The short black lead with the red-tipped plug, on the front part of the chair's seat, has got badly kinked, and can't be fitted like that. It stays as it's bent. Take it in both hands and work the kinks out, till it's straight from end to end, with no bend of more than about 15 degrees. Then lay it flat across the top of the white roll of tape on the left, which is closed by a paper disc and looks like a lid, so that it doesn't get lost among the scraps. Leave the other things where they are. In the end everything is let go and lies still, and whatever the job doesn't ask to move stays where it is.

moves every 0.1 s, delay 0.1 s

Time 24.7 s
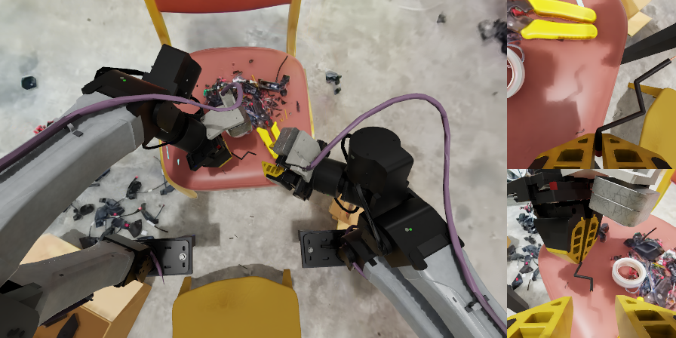C578 R511606280419542541543494590029 L491626290552585487538464415004

R499505499 L502487497499499496500
R499505499 L501488497500499496500
R499504499 L501489498500499496500
L501492499
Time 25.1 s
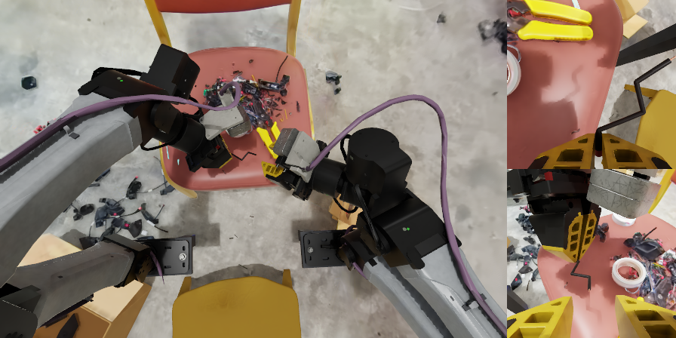C578 R511607280419541541543494590029 L491624289554583487538462416004

L501496500
hold
hold
L501499502
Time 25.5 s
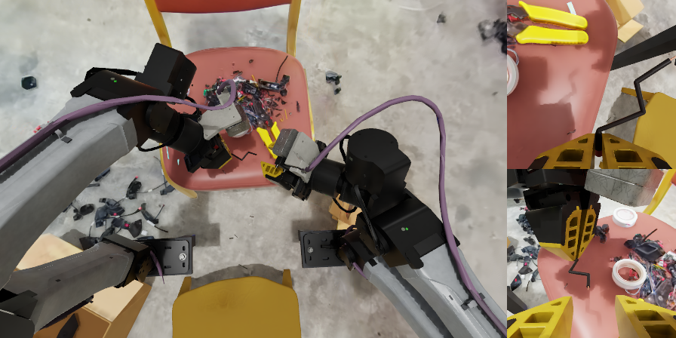C578 R510607280419541541543494590029 L491623288555582487538461416004

L501500502
L500500502
L500500502
L500500502
L501499502
L501499502
L500500502
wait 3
R495504502
R490507503499500500500
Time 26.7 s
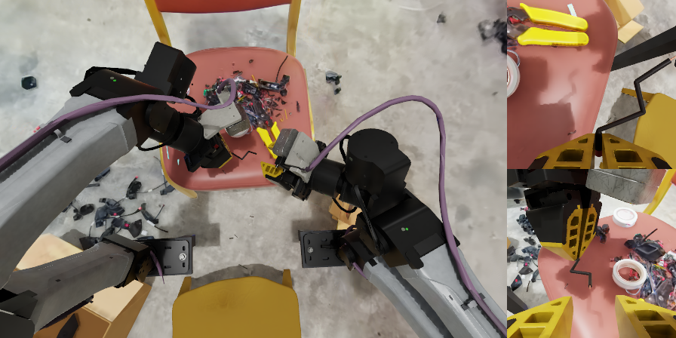C578 R510607280418541541542494590029 L492622289555582487538461416004

R488509506
R491506509499502499500
R494502511501503500500
R494499510502503500500
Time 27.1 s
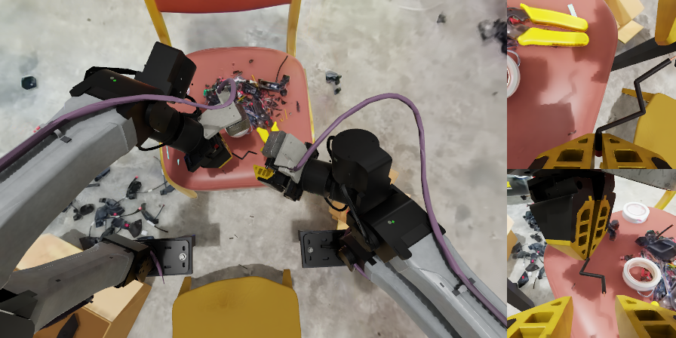C578 R506611280418543537540497592029 L492622289555582487538461416004

R494499510503503501500
R494500509503502500500
R495501509502503500500
R495501508502503500500
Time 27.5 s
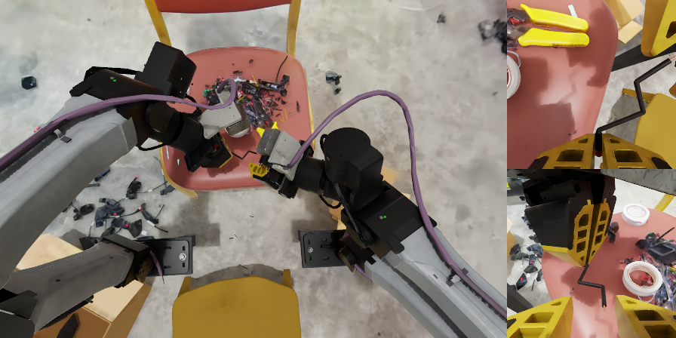C578 R504612281418543538540497591029 L492622289556582487538462416004

R497500507502503500500
R499500507502502500500
R500499506502502500500
R501499506
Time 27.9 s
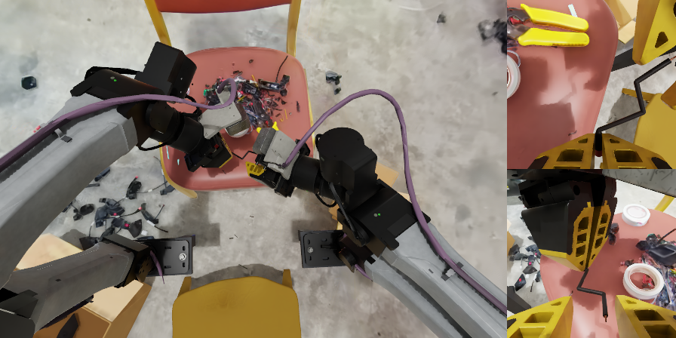C578 R503612282418543538540496591029 L492623289555582487538461416004

R501499505
R501500505
R501499504
R501500503
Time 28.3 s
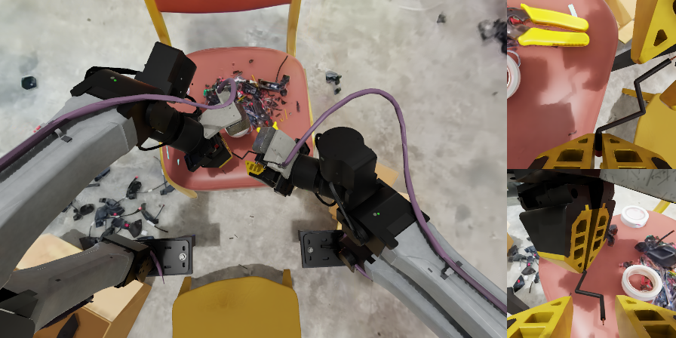C578 R503612282418542539541496591029 L492623289555582487538461416004

R501500502
hold
hold
hold
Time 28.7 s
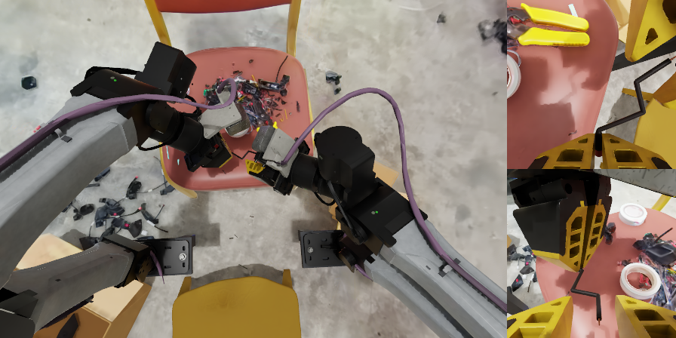C578 R503612283419543539542496591029 L492623289555582487538462416004

hold
R500500500500500500471
R500500500500500500471
R500500500500500500490
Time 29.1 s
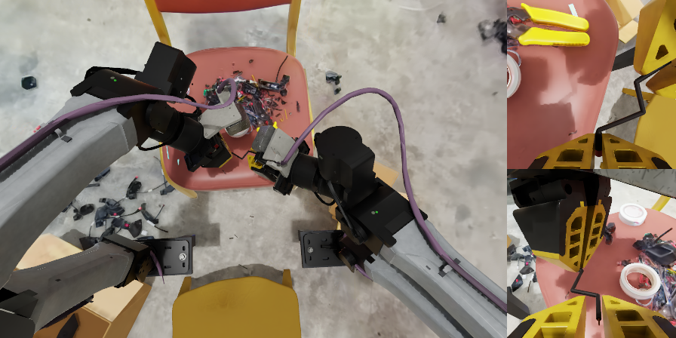C578 R503612283419543539542496591001 L492623289555582487538462416004

hold
hold
hold
R502498501499499501500 L497502500501502500500
R503497502498498501500 L493504500502504500500
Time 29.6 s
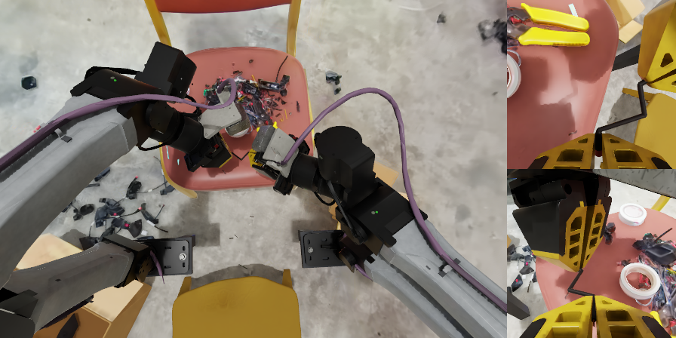C578 R503612283419543539542496591002 L491623289555582487538462416004

R504497501498497501500 L490506499503505500500
R503497500498495501500 L489507498503506499500
R502496499497495500500 L489507496503506499500
R502497500496495500500 L487508496503506500500
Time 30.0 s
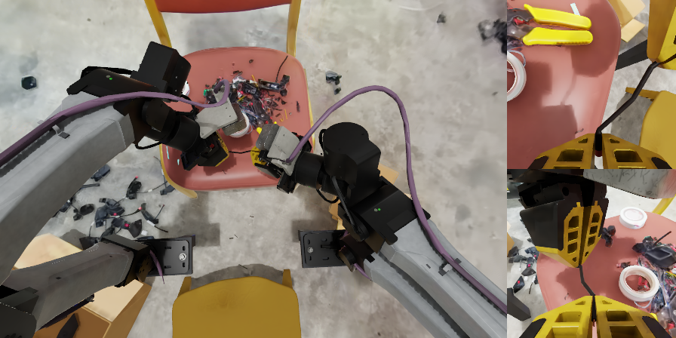C578 R504612283416541537538496592002 L490623290557581487533463413004

R502496501500502499500 L488508495498498503500
R503497501503509498500 L489508493493490506500
R503497501506514497500 L491507492489483508500
R504498503507518497500 L490507490486478510500
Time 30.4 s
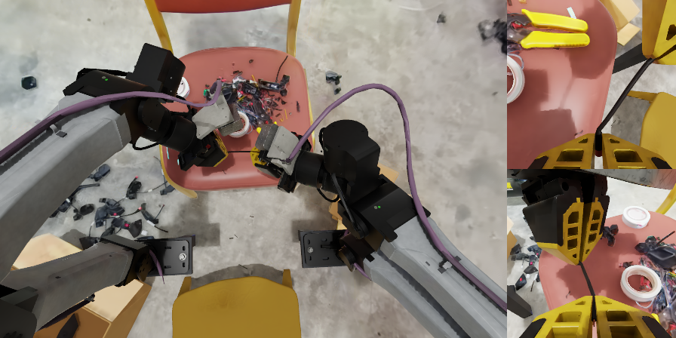C578 R504612282418542538540495592002 L489623289559580487535460415004

R506498508508519497500 L490505491486478510500
R506497511508520497500 L491505492487479510500
R507496513505514499500 L492505494493488507500
R507495512501508500500 L492505494498496506500
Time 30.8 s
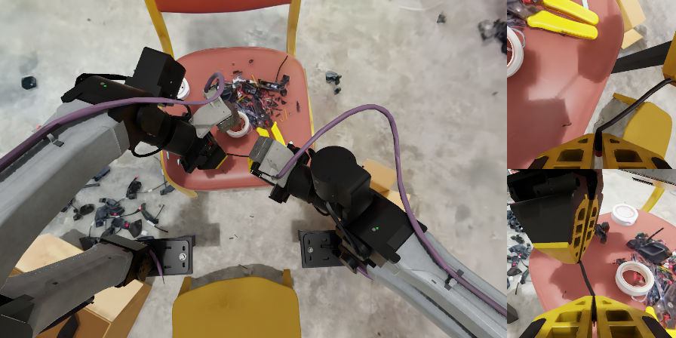C578 R503613280424542549549488587002 L488624288557581488551453428004

R507494512498500502500 L492505496505507503500
R506494509495494503500 L491506498509514502500
R503492507493488504500 L490507498512519502500
R500490504493485504500 L488508499513521502500
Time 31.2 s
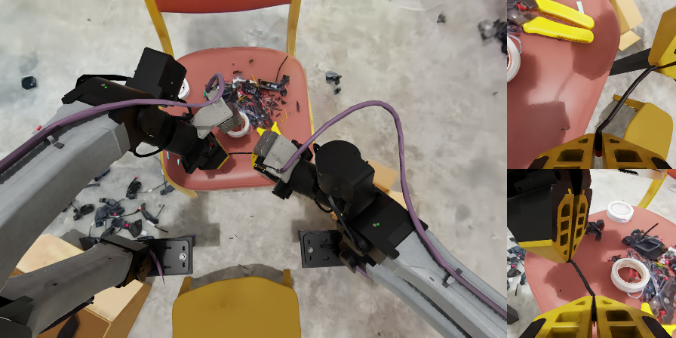C578 R505613283421543545547494588002 L490623289560579488542457420004

R498490501493483504500 L487509500513522502500
R498490498493482504500 L487509501514523502500
R499490497492482504500 L488507500514524502500
R499490498492481505500 L488507498514524502500
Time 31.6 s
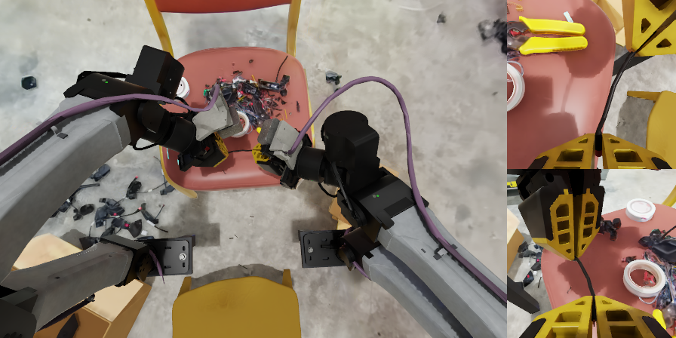C578 R505613285415544528533504594002 L491623290561578488521469407004

R499491497491481505500 L488507498513524502500
R499492496491481505500 L488507497513524502500
R500491494492483505500 L489507497511521502500
R500491493493485505500 L489507496509519503500
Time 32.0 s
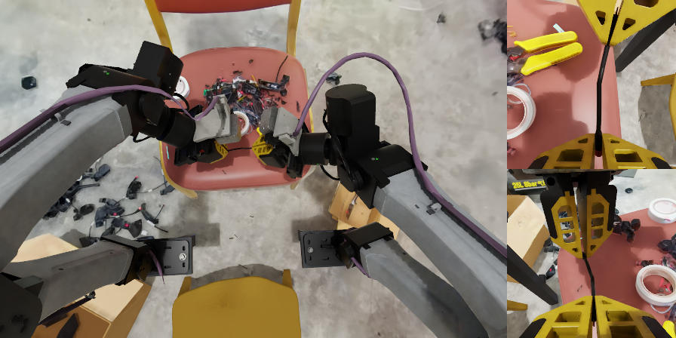C578 R505614287410544510517513598002 L491622290561578486499484401004

R501491492495489504500 L492505495505513504500
R501491493496493504500 L495503494502508504500
R501491493497496503500 L497501494500504505500
R501492495497498503500 L500500494498502505500
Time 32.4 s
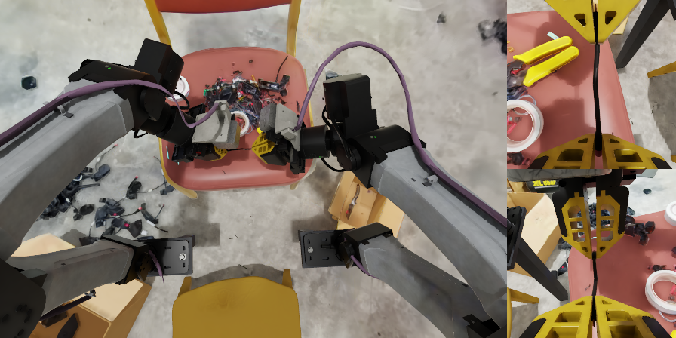C578 R505613286409542502509515598002 L492622290560578485489490401004

R501492496497498503500 L499500495498501505500
R500491497497498503500 L499500495498501504500
R500492497497499502500 L497501496498500504500
R499494497497499502500 L497502496498500504500
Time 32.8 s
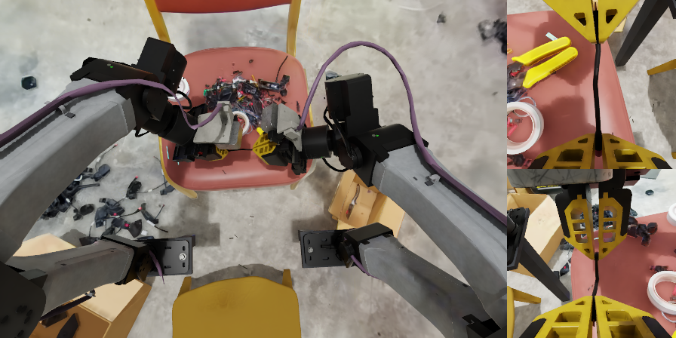C578 R505612286409542501508516598002 L492622290559579485488490401004

R499496498 L496502496498500504500
R499497499 L496502496498500504500
R499497500 L496502497499500504500
R499498501 L497503498499500503500
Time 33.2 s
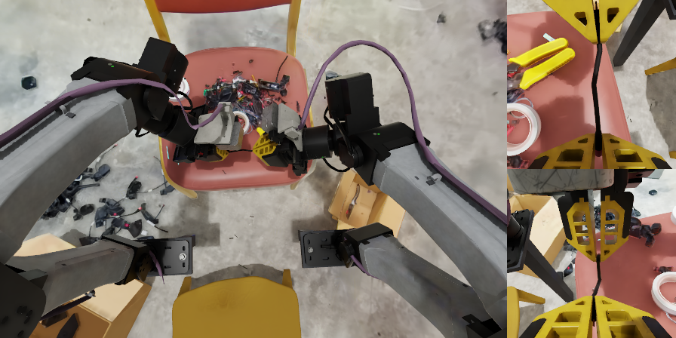C578 R505612285409541499507518598002 L493621289559579484488489401004

R500498501 L497503498
R500498501 L497503499
R500498501 L497502499
R500498501 L497502499
R500498501 L497502499
R500499501 L497503500
L498502500
L498502500
L498502500
L498502500
L498502500
L491506500500500500500
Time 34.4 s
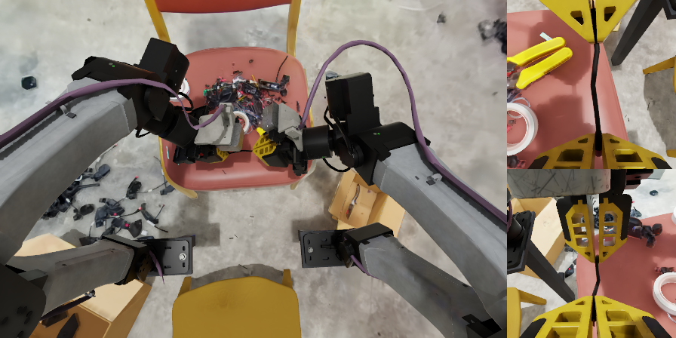C578 R505612285409540499507519598002 L493622289558580483487488401004

L484510500499501499500
L484510502502505498500
L486512504504509499500
R501502499 L487514504505512501500
R501502499 L487513507507514502500
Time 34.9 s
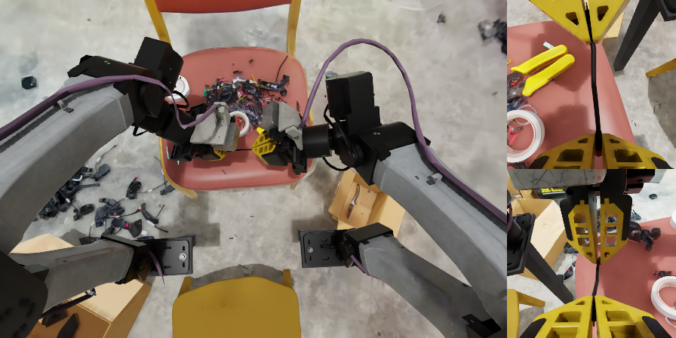C578 R505611286408539499507518598002 L493621289563576482479494402004

R501502499 L487512508509514503500
R501502499 L487511509510515503500
R501502499 L486511504504505505500
R501502499 L485511500498495507500
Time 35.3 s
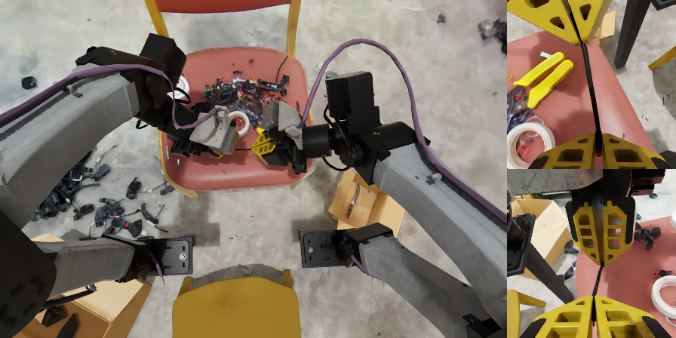C578 R505611286408539499507518598002 L493621290562576479466502406004

R501502499 L484510496493487508500
R501502499 L483510493490482509500
L484509493489480510500
L484509492488479510500
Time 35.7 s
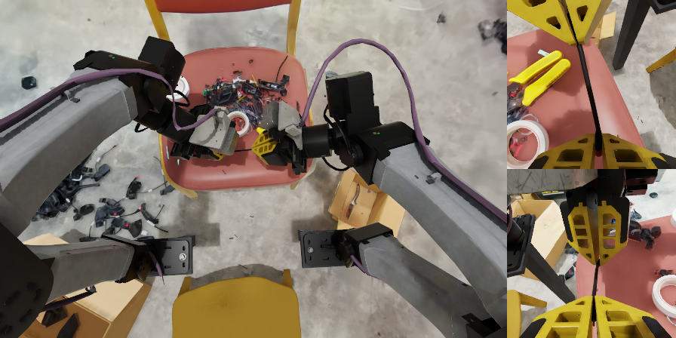C578 R505611286408539499507519598002 L493621288563575480475495403004

R501502499 L484510495490483510500
R501502499 L490508497493488509500
R502502500 L495506499495492508500
R502503500 L494506499497495508500
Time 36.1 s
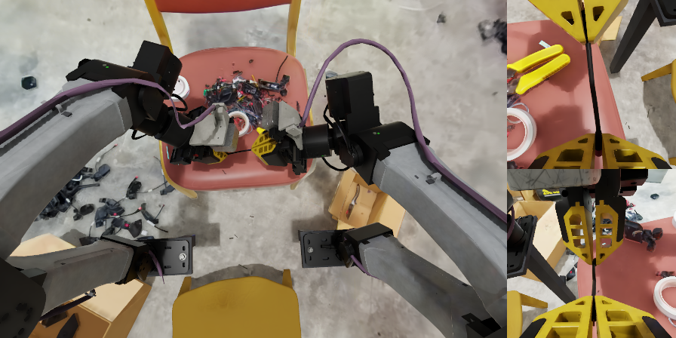C578 R504611286408538499507520598002 L492621288563576482487487402004

R502503500 L494506499498497507500
R501502500 L493505500500497505500
R501502501 L493504500500498505500
R501502501 L493504500500498504500
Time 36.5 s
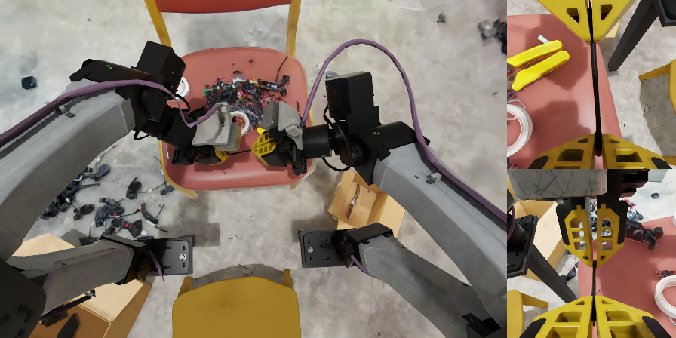C578 R504611285408539499507520598002 L492621288561577482489485402004

R501502501 L493504500500499504500
R501502501 L493504500500499504500
R501502501 L493504500500499504500
R501502501 L493504500500499504500
R501502501 L493504500500499504500
R501502501 L493504500500499504500
R501502501 L493504500500499504500
R501502501 L493504500500499504500
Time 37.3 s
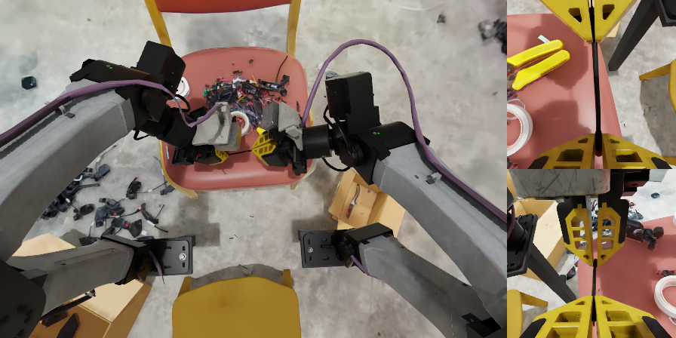C578 R505611285408539499507519598002 L492622288561577482489485402004

R501501501501501498518 L493504500500499504500
R501501501501501498518 L493504500500499504500
R501502501501501498512 L495502499
R500506497 L507494498499500494500
R500509496 L512491497499500491500
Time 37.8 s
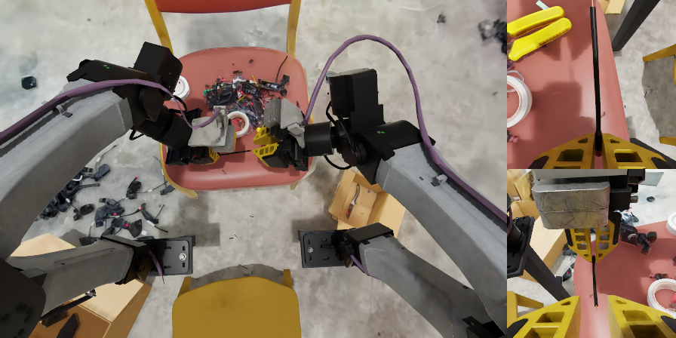C578 R505609286408539501508517598018 L487626289551584483493485401004

R500508496 L513490498499500491500
R506504496498499499508 L513490498499500491500
R513501496498499499508 L512490500500500491500
R515498497499503500506 L501488512500496496500
